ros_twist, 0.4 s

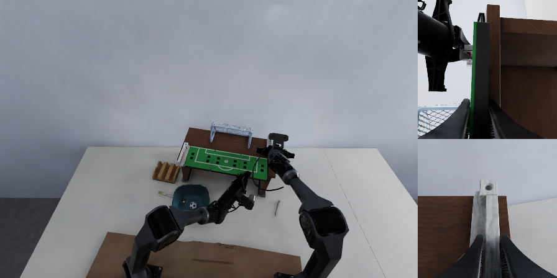R 525 -239 246, 81 -11 -58, -13 -99 0, 12. L 382 -116 222, 81 -59 0, 0 0 -100, 14. Camera -93 33 987, 66 4 -75, 7 -100 1

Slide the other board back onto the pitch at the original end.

right_twist: {linear: {x: -0.014, y: -0.001, z: 0.000}, angular: {x: 0.00, y: 0.00, z: 0.00}}
right_gripper: {position: 0.000}
left_twist: {linear: {x: 0.000, y: 0.000, z: 0.000}, angular: {x: 0.00, y: -0.01, z: 0.00}}
left_gripper: {position: 0.000}
